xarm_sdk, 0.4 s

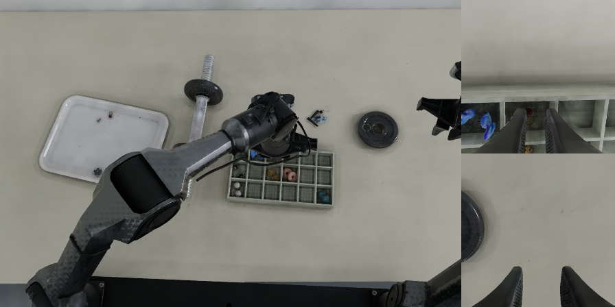R 347 -423 107, 3 -1 -100, -33 -94 0, 26. L 318 -82 43, 9 -12 -99, -7 -99 11, 13. Camera 0 2 855, 36 2 -93, 3 -100 -1
right.set_servo_cartesian([347.4, -422.7, 106.6, 179.9, -1.6, -19.3])
right.set_gripper_position(221)
left.set_servo_cartesian([318.1, -81.6, 43.4, 173.6, -5.8, -3.6])
left.set_gripper_position(114)

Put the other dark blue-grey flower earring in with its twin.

right.set_servo_cartesian([347.4, -422.5, 106.4, 180.0, -1.6, -19.3])
right.set_gripper_position(215)
left.set_servo_cartesian([308.6, -23.3, 119.1, 174.6, -7.7, -9.2])
left.set_gripper_position(110)
